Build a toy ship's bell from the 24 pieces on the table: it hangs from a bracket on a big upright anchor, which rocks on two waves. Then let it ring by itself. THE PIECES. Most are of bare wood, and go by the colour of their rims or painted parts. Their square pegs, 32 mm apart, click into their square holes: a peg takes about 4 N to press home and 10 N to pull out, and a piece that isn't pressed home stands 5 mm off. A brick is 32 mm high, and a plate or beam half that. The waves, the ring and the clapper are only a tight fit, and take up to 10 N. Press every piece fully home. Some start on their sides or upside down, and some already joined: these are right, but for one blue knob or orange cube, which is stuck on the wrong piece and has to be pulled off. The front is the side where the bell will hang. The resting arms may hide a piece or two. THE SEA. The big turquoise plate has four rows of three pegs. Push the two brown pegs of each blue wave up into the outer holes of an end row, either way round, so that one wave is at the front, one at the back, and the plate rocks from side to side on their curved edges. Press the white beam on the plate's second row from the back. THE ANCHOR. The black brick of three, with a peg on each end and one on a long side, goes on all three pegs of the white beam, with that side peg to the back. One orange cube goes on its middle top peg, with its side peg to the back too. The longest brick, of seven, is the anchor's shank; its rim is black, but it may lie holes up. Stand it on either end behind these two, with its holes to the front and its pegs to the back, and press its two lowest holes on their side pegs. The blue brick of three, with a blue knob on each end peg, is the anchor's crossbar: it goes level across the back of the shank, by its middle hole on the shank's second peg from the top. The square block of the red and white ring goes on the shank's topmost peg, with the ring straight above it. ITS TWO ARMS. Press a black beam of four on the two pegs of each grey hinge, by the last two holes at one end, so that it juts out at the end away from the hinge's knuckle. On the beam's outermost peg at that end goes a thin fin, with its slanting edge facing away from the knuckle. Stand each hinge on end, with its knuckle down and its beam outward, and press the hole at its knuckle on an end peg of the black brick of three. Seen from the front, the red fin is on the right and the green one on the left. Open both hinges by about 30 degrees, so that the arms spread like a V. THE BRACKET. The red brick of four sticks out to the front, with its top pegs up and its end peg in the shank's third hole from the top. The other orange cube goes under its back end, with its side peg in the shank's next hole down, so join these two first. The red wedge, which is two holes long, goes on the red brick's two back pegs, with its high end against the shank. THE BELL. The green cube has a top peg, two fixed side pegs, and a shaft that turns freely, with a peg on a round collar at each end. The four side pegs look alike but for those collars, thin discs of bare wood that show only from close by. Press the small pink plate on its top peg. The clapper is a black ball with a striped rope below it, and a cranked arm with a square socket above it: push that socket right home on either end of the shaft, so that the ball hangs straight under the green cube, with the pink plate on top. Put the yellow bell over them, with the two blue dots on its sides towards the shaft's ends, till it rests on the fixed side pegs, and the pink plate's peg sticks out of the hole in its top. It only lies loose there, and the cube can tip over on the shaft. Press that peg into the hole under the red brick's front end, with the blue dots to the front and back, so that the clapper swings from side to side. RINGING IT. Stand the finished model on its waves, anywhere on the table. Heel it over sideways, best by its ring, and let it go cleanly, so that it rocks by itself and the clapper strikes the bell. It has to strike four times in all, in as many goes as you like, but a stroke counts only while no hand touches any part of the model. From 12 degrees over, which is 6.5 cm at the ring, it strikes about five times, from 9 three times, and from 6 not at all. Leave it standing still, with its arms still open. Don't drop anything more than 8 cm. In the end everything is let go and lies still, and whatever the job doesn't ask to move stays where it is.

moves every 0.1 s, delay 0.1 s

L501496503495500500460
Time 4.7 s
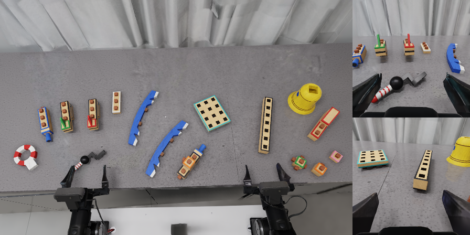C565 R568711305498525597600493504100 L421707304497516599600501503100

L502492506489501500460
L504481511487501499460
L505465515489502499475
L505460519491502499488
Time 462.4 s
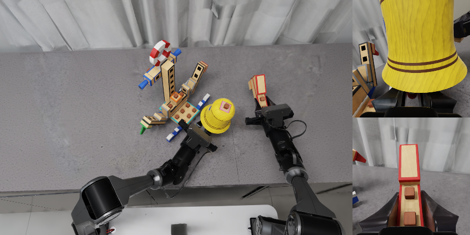C565 R568692359487519597599494515031 L526700344557507582577529444012

R484470486498503500490 L488505485496506494490
R482471485497503500490 L488504485496505494490
R482472485496502500490 L488503485496505494490
R482473484495502499490 L488503486496505494490
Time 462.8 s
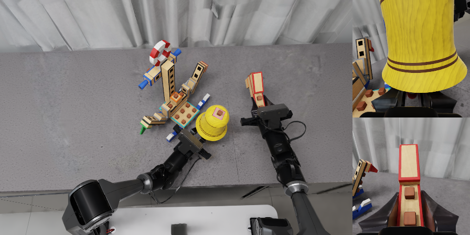C565 R562680354488518598599492513031 L523700337564508576573522436012

R481474484494500498490 L487504487496505493490
R480475483493499498490 L487504487496504493490
R480477483492498497490 L487505487496504494490
R479478483492496497490 L487505487496504494490
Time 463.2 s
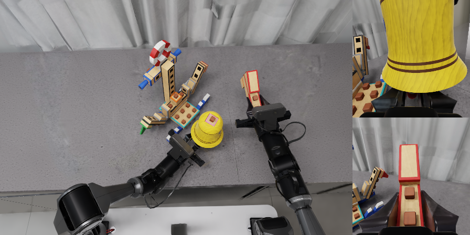C565 R554669347487521597599491515031 L519700330571507570569514429012

R477478482492495496490 L486505487496504494490
R476480482492494495490 L487505488496504493490
R476480482492493496490 L487505489495504493490
R476480482493493495490 L487506489495504494490
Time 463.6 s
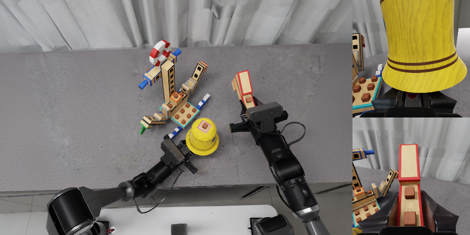C565 R546660340480527594597492523031 L516699324576505564564507423012

R476482482493492495490 L488506490495503494490
R475483481493491495490 L490505493496502495490
R475484481493490495490 L491505496496501496490
R474485482492490495490 L491504499496500497490
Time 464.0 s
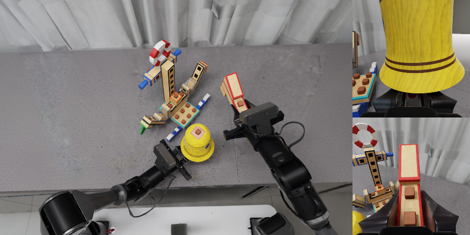C565 R537651332470532590594492534031 L513699318581502558558501419012

R472487481492489495490 L493503502497498497490
R469490482492488495490 L494503505497497498490
R469495485492488494490 L496503507498497499490
R467499485491488494490 L496503509497496499490
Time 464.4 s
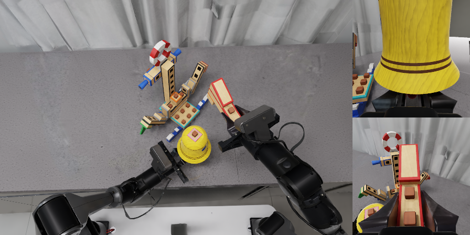C565 R528643322457536583587494548031 L511696315583500556556498417012

R466500483491487494490 L497504509497496501490
R468502485491488494490 L497506510497496501490
R466504484492488494490 L498508511497496501490
R464507483492487494490 L499509511497496501490
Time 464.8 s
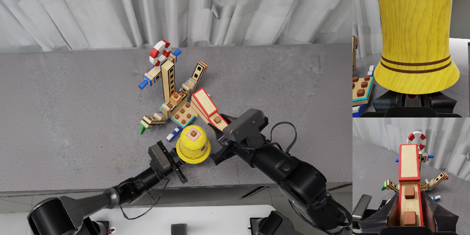C565 R518639313445542572578497562031 L511694315583500556556498417012

R465509485492488494490 L499509511497496500490
R466514485492490494490 L499509511497496500490
R468518486494491494490 L499509511498496500490
R472520489494493494490 L500508510498496500490
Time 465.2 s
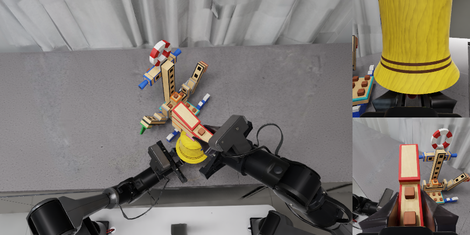C565 R508639304435547559567500574031 L511695315583501556556498417012

R480517497496497494490 L499505509498497500490
R486521501497500494490 L499501506
R489523503498501494490 L500500502
R491524505499501494490
